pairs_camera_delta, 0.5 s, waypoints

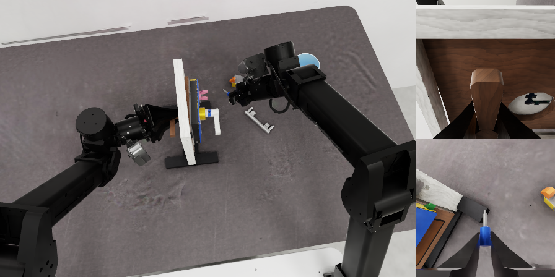R 70 -121 740, -63 2 78, 71 -38 59, 10. L -73 -56 636, 94 -31 12, 0 36 93, 17. Camera 747, -1 -35 -94

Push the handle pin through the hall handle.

R: position x=+2 y=-5 z=-83 rotation rx=-38.5 ry=+0.7 rz=+37.2 grip=-10 | L: position x=+0 y=+0 z=+0 rotation rx=+0.1 ry=-0.1 rz=-0.3 grip=-17
